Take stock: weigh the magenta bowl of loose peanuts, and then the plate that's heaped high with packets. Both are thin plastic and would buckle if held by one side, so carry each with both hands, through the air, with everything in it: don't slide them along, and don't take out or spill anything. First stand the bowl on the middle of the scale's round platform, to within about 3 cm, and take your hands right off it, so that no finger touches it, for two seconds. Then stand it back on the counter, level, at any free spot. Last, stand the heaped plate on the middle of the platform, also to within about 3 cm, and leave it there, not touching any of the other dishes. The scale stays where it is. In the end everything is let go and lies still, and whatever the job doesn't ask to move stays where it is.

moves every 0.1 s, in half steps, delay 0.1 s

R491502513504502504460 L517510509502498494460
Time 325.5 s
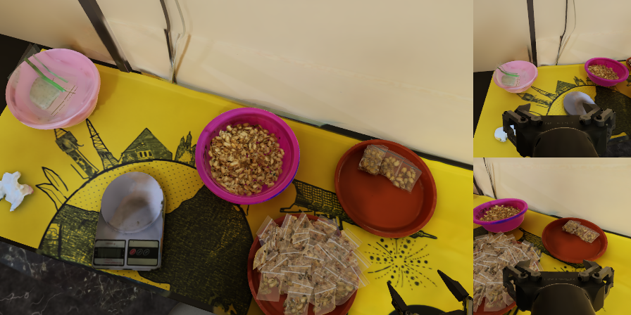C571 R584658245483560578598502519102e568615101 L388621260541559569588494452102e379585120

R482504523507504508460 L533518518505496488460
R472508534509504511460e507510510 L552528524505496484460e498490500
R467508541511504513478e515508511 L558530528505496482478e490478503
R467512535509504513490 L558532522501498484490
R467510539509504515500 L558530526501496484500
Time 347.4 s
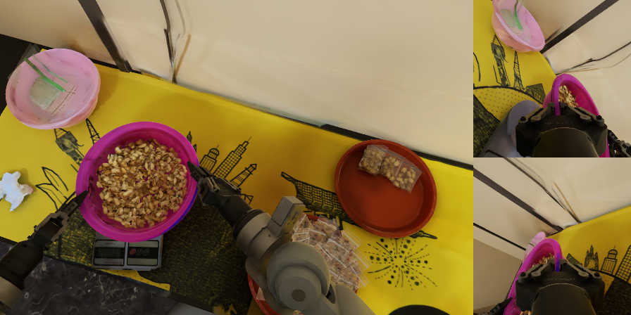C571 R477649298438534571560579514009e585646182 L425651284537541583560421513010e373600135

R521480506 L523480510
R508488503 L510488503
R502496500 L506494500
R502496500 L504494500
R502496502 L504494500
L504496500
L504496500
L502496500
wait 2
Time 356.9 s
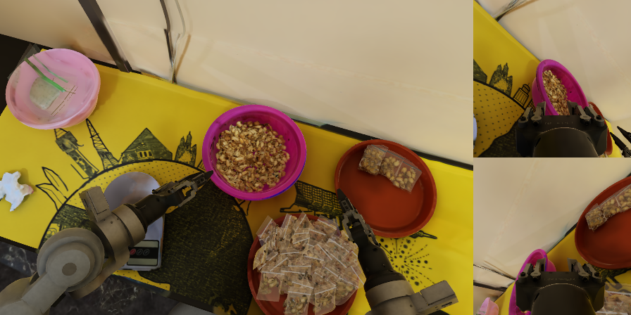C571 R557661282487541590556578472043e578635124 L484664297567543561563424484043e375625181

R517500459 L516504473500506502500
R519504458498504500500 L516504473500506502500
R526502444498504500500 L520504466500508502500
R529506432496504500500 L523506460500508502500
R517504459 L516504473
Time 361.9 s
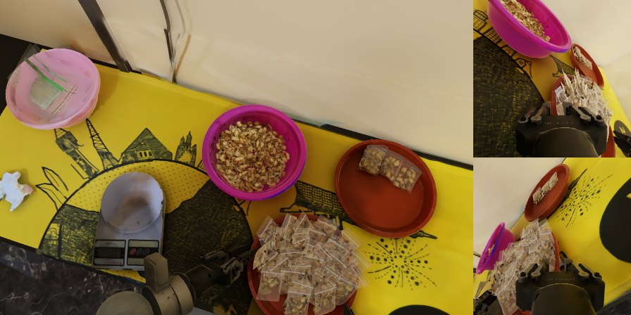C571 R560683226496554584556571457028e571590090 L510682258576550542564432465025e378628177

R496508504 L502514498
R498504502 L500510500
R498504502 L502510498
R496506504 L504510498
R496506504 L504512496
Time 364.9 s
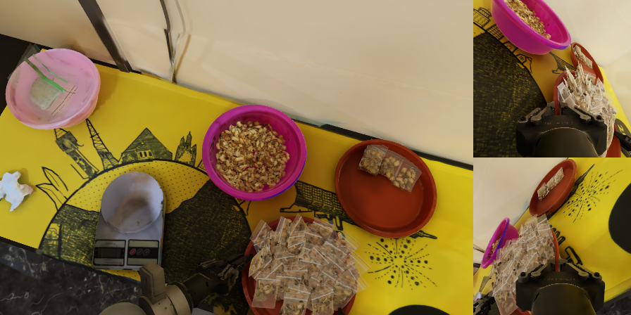C571 R555679225494555583557571458008e571587089 L508680254575551543566432467010e376626173

R486478497 L482474495e487482481
R496488502 L496484504e501498490
R502494504 L501490508
R502494504 L500492506
R502494504 L500492506
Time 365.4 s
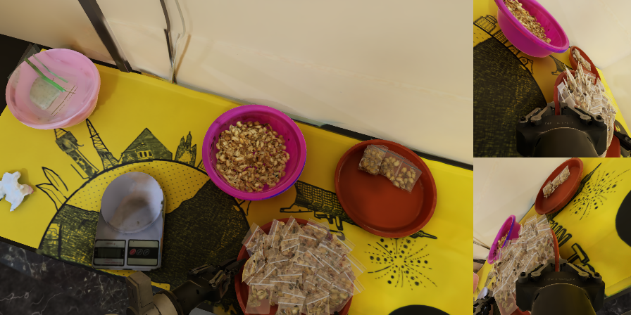C571 R552676225492555583558571459008e571584089 L504676252574551545566432468010e373622170

R502494504 L501492508
R502496502 L500494506
L500496504
L500496504
L500498504
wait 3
R484500503498498500493 L482500501500496500491
R469500508498494500493 L464500501500494500491
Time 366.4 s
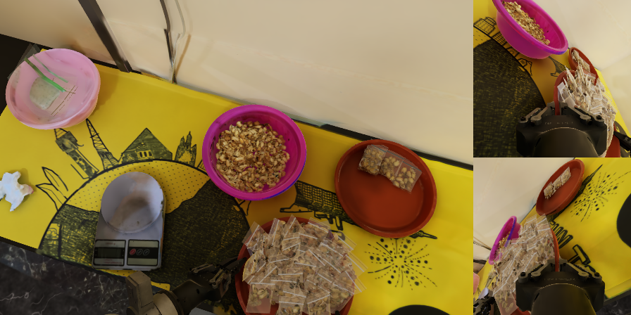C571 R552675225492554583558571460008e572584089 L504675252574550546566432468010e372621170

R451500514500490502493 L442500496500492502491
R441500516500488502493 L429500495500488502491
R459502513500492500493 L450502496498492502491
R459500515500492500493 L450502496498490500491
R447500520500488500493 L435502493500486500491e474442474
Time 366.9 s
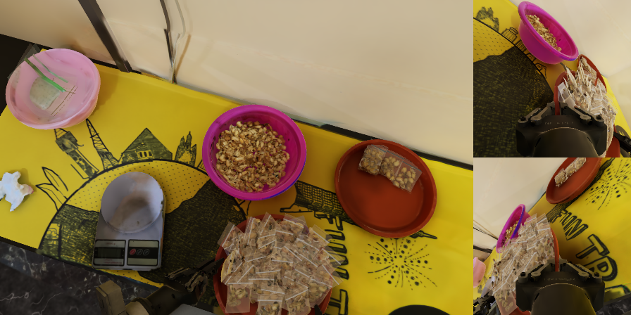C571 R541675228485554582561571464008e572590090 L491675252570550551568432474010e365609167

R449500518500486500493 L437504491500488502491e478444476
R450498522500486500493 L437502493500486502491
R444498528500484500493 L429502491498484502491
R450496528500484500493 L437502493498486500491
R450494532500482500493 L437502491500482500491
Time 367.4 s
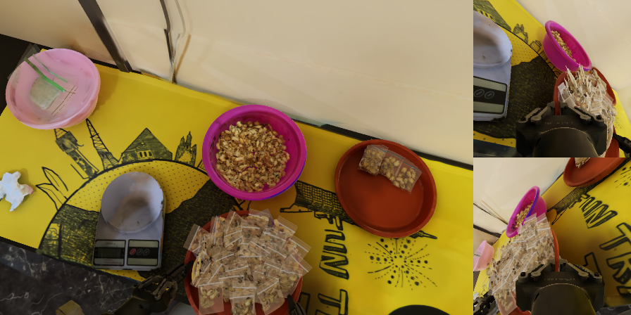C571 R527675233474555579565571472008e574600095 L475674251562550560571432483010e359593163

R443494538502476500493 L429502489500476502491
R451494538502478500493 L439502489498478502491
R453494540502480500493 L443502492498480502491e500468472
R447492546500478500493 L439502493498478500491e503470464
R453492544500480500493 L445500494498480500491
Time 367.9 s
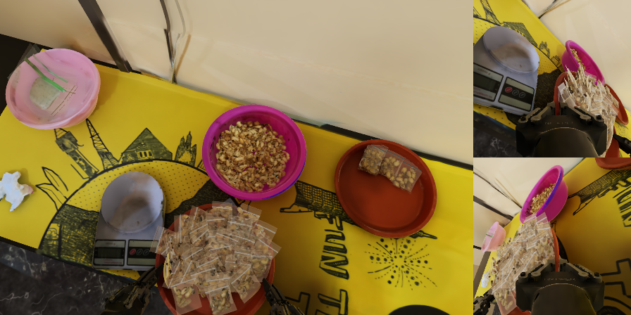C571 R513674242459555573569571485008e578615105 L459673249549549572573432496010e357582159

R455488547502484500493 L450496502498482500491
R452488550502484500493 L448496506496482500491
R455488547502486500493e528558578 L452496508498486500491
R460486549502488500493e537554589 L457494511498486500491e511490461
R458486555504486498493 L457496515498486500491e515496457
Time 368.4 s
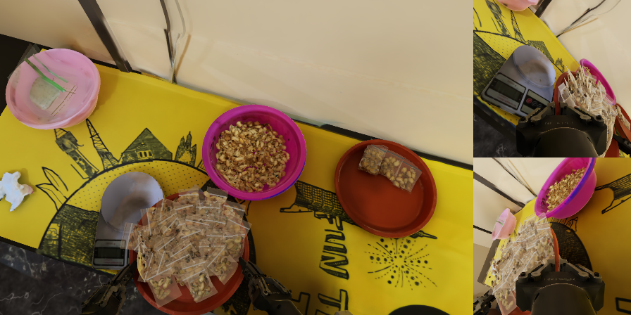C571 R501672253448555565570572496008e579631121 L446670252538549578573432508009e357576154

R462488551502486498493 L461496515498488500491
R460490551500488500493e515542593 L459498517498488500491
R456492555502490500493e522538605 L455500521498488500491
R460492551504490498493 L461502517498490500492
R455498547502492498493 L457508519498494500492
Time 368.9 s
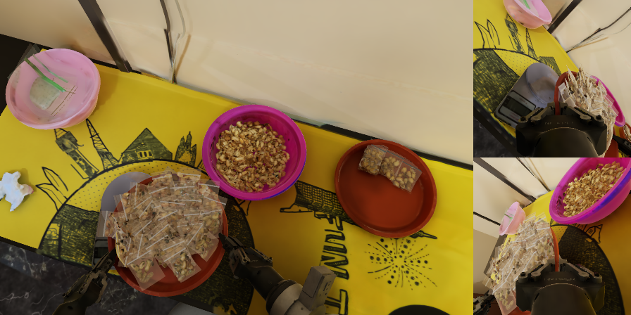C571 R490669265441554560570571504008e582643144 L436668258529549582571432516009e359575147

R450502550500492498493e497526590 L450510524496494500492
R453502544e513516591 L452510524498494502492
R453502544502494498493 L454512524e505506490
R447508544 L448520526496496500492e505508490
R451506542502496500493e494508575 L448516526
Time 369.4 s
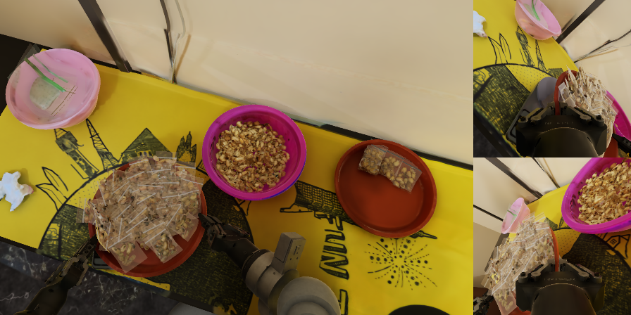C571 R479670276439555557570571508008e580648163 L425668266525549583570432519009e360575146

R455508536e508500578 L452518524
R458510533 L457520521498498500492
R464512529 L461520517
R475506520e508494548 L473514510
R485512513e524488546 L482520505
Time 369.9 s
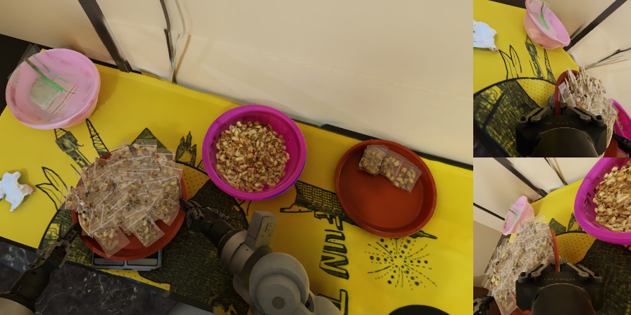C571 R468672284437554556570571509008e577650176 L414671272523549584570432521009e360577147

R491516511 L488526503
R490520507 L488528499
R492516507 L488524499
R493512509e510492523 L490520499
R496508506e516490525 L494516498
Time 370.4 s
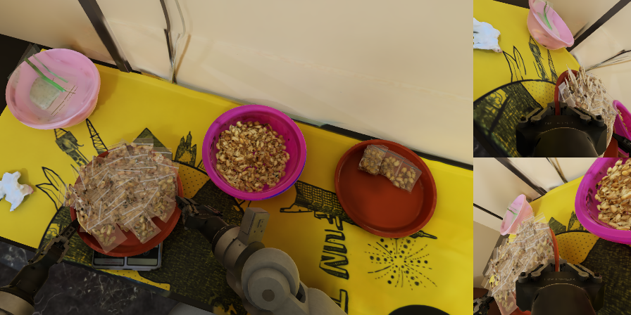C571 R465675286438554556570571509008e579649182 L412674274523549584570432521009e359578149

R500506504 L498516496
R500510502 L498518494
R500512502 L497520492
R500510502 L498520494
R500508502 L498516494
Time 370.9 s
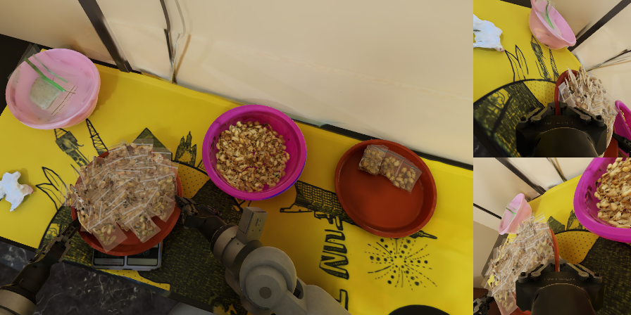C571 R465678286438554556570571509008e580648184 L411676275523549584570432521009e359579150

R500504502 L498512494
Re507496510 L498510494
Re507496510 L498510494
L500508494
L497510492
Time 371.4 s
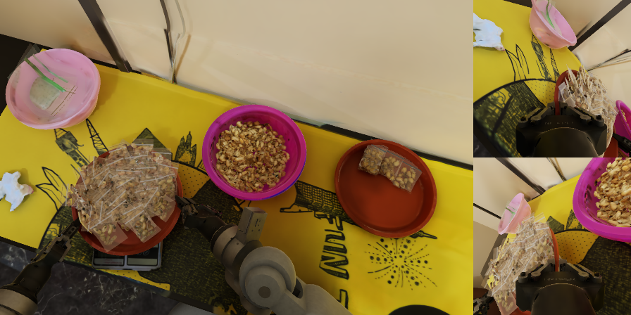C571 R465678286438554556570571509008e581647185 L411677275523549584570432521009e359580151

L498508494
L500508494
L500506494
L500506496
L500504496
L500504496
L500504496
R502500500498498500518 L500504498500500500517
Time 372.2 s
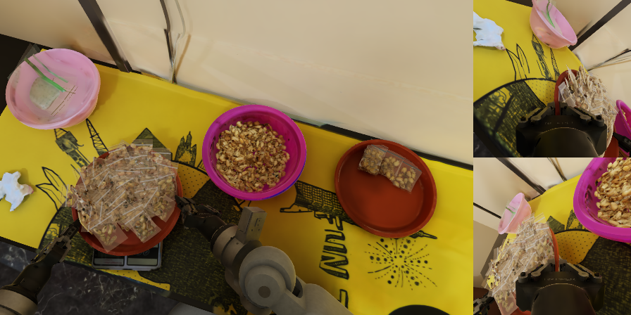C571 R465678286438554556570571509008e581647186 L411677274523549584570432521009e359579151

R502500500498498500518 L500502498500500500517
R500500500500500500514 L500496502500500500513
R494502494 L504492504
R493502492 L506494504
R496500494 L504496502
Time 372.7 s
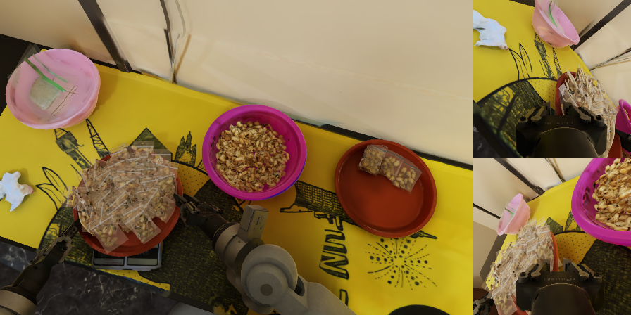C571 R466678287438555556570571509024e582647186 L410679274523551583570432522025e359579151

R496500496 L504496502
R510484499 L490482497
R524468502 L477466492
R543444509 L463446489
R551428512 L459430487
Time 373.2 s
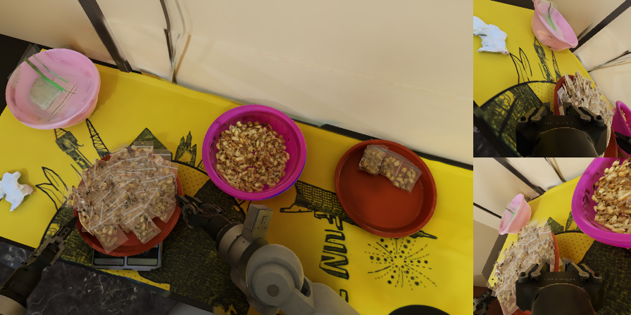C571 R468675286437555555570571509024e584646186 L407674273523551583570432522025e360576146

R541430513 L467436492
R529444510 L480448496e530494446
R514470505e523486514 L492472499e521506464
R506486506e519488513 L494490502
R502498502
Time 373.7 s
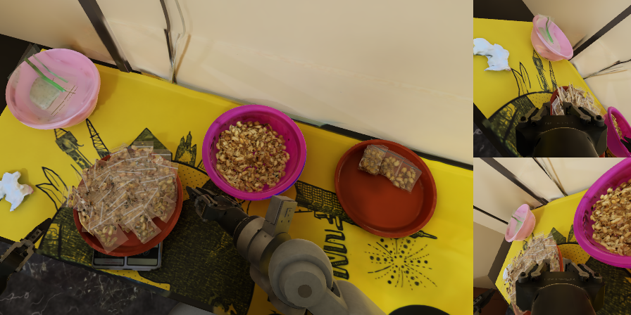C571 R475663288437555555570571509024e589643187 L401662271523550583570432522025e366572134

hold
hold
hold
hold
hold
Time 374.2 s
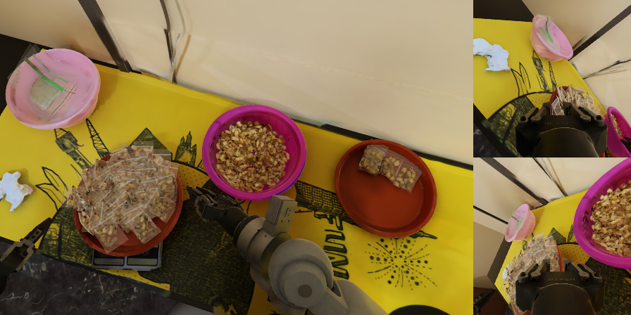C571 R476663288437555555570571509024e590643188 L401662271523550583570432521025e366572134

hold
hold
hold
hold
hold
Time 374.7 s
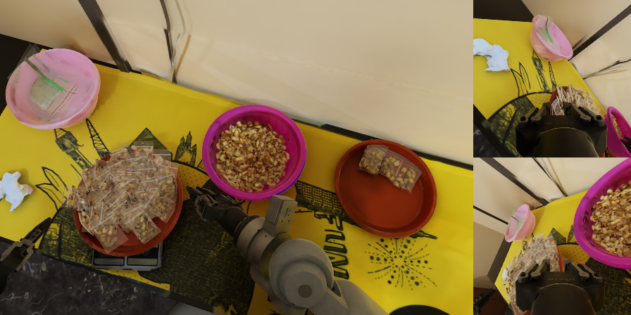C571 R476663288437555556570571509024e590642188 L401662271523550583570432521025e366572134

hold
hold
hold
hold
hold
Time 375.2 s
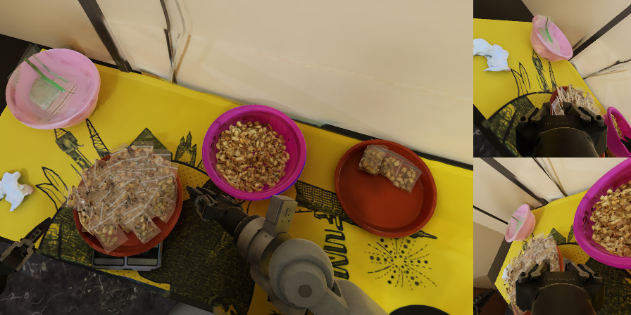C571 R476663288437555556570571509024e590642188 L401662271523550583570432521025e366572134

done
